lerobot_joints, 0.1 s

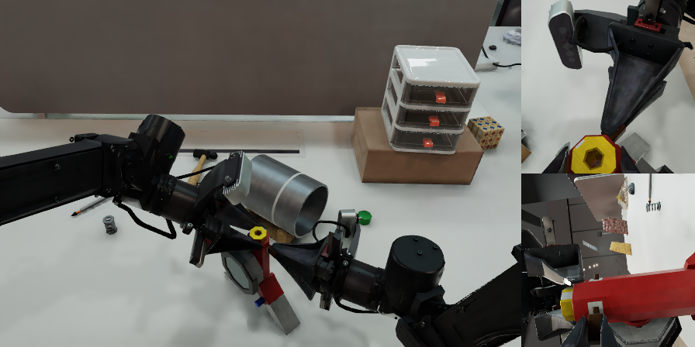R joints 24 108 36 73 -40 88, 354 -26 134, 44 90 -1, 0 -1 -100, 9. L joints -21 112 89 -37 55 59, 370 11 153, -4 -87 -50, -100 6 -3, 32. Camera -43 1 606, 77 0 -63, 0 -100 0
{"right_j1.pos": 24.4, "right_j2.pos": 108.4, "right_j3.pos": 36.0, "right_j4.pos": 72.9, "right_j5.pos": -40.3, "right_j6.pos": 88.1, "right_grip.pos": 11, "left_j1.pos": -20.9, "left_j2.pos": 112.0, "left_j3.pos": 88.6, "left_j4.pos": -36.5, "left_j5.pos": 54.6, "left_j6.pos": 58.6, "left_grip.pos": 36}

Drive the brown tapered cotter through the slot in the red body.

{"right_j1.pos": 25.0, "right_j2.pos": 109.0, "right_j3.pos": 37.5, "right_j4.pos": 72.1, "right_j5.pos": -39.1, "right_j6.pos": 88.2, "right_grip.pos": 0, "left_j1.pos": -21.9, "left_j2.pos": 112.4, "left_j3.pos": 89.0, "left_j4.pos": -38.0, "left_j5.pos": 55.2, "left_j6.pos": 58.9, "left_grip.pos": 0}
